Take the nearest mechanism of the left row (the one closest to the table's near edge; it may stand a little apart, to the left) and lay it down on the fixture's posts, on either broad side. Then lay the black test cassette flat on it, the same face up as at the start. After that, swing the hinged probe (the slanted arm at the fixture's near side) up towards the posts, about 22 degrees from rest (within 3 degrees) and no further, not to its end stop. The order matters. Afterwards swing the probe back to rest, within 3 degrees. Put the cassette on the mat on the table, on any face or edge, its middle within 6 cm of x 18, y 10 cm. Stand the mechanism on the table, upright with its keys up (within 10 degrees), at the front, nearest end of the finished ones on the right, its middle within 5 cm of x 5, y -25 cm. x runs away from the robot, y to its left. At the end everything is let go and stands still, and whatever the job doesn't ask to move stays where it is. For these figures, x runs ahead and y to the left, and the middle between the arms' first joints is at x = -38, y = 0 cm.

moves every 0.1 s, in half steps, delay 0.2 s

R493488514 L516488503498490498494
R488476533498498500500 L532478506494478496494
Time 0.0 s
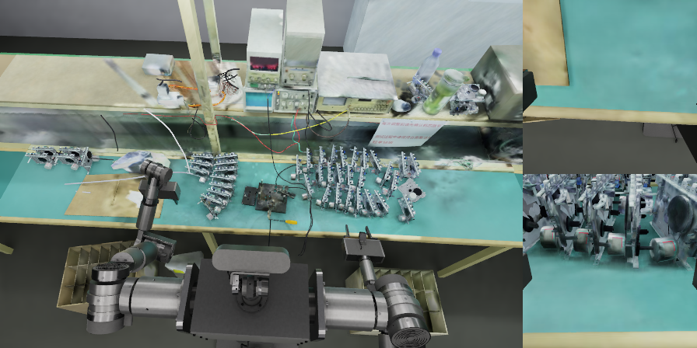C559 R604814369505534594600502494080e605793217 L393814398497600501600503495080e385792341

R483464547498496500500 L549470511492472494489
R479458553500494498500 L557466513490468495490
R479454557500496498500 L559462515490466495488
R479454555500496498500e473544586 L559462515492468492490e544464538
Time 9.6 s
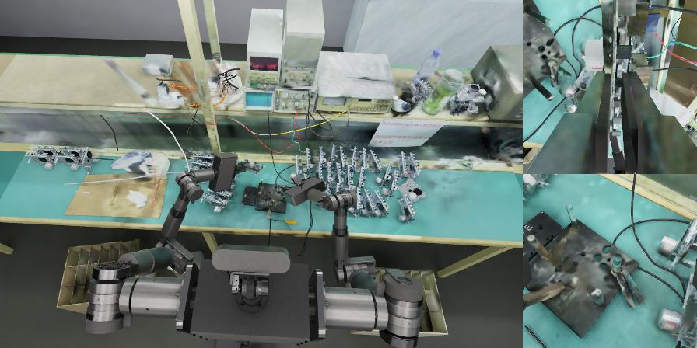C559 R532790409464569563586499550080e579801316 L483779422567555550522421557005e405796337

L529566510518492493496e492536434
L530562500520494495496e492534432
L529562486518498497496e492530434
L531554476518500495496e492526436
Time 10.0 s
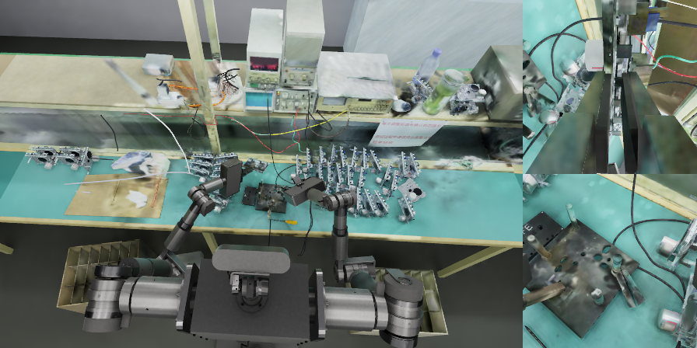C559 R532790409464569563586499550080e579801316 L489791427566542562513412546005e403804324

L532548470518502495496e493522438
L534544462518504497496e495518442
L532536458516504497496e495516446
L530532456514504497496e495512452
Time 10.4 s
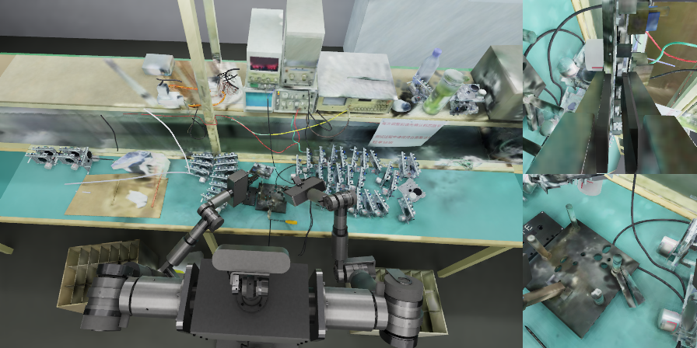C559 R532790409464569563586499550080e579801316 L496800423568529568509405531005e402809311

L526524458512504497496e496510458
L522520463510506497496e496506466
L518514471508504498496e497504476
L509510483e499502486
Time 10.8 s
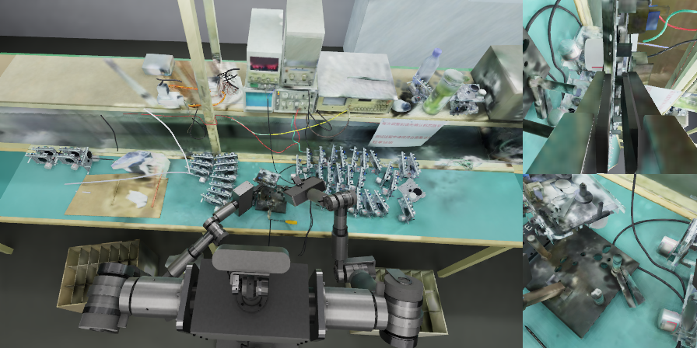C559 R532790409464569563586499550080e579801316 L502804415571519568508402519005e401812302

L504504494e500500496
hold
hold
hold
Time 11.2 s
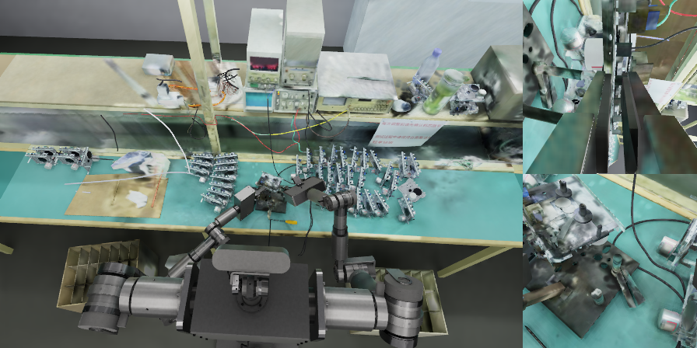C559 R532790409464569563586499550080e579801316 L504806412571517568508402517005e400812298

hold
L506520496504502500496e505502490
L513556487508500498496e520504463
L513568485506498498496e527504454
L507540490e517502475
L500510498
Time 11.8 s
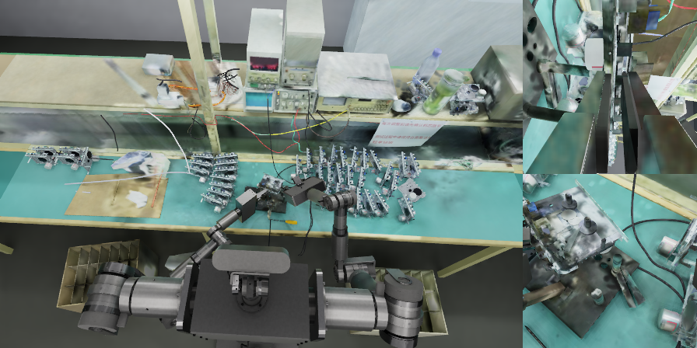C559 R532791409464569563586499550080e579801316 L506813410572513568506401512005e402813295

hold
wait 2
Le504500498
L498498502502498500496e506500496
L496498504e506500494
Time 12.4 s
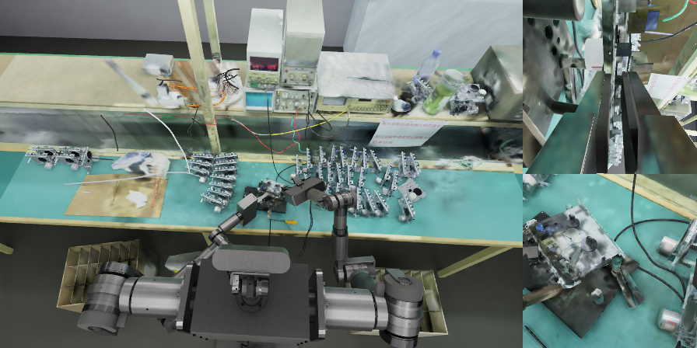C559 R532791409464569563586499550080e579801316 L507816409572513568507401513005e404813292

Le504500496
hold
hold
hold
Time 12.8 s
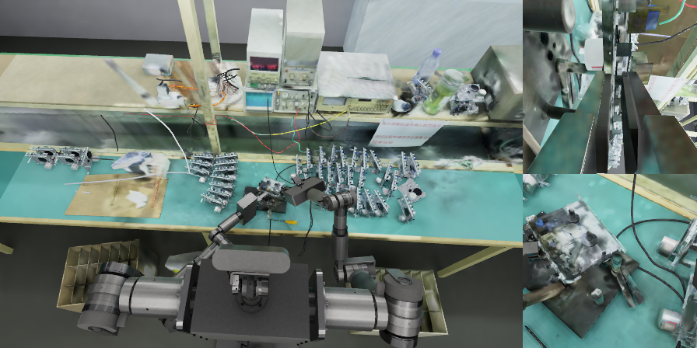C559 R532791409464569563586499550080e579801316 L506816410572513569506401512005e405813292

hold
hold
L500502498e502500498
L500504496e502500494
L500504498e502500496
